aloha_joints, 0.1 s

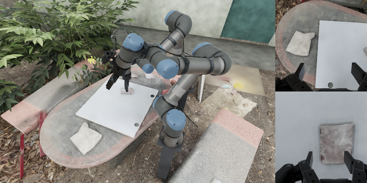R joints -40 -107 -108 -55 90 29, 451 26 78, 0 0 -100, 34 -94 0, 61. L joints -46 -55 -110 -86 70 39, 377 365 415, 47 -2 -88, 1 -100 3, 88. Camera -5 951 982, 27 -69 -67, -93 -36 0
[-0.794, -0.953, -1.914, -1.494, 1.225, 0.684, 1.00, -0.700, -1.870, -1.888, -0.956, 1.571, 0.510, 0.70]

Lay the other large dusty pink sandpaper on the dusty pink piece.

[-0.794, -0.953, -1.914, -1.494, 1.225, 0.684, 1.00, -0.769, -1.813, -1.975, -0.925, 1.571, 0.622, 0.70]
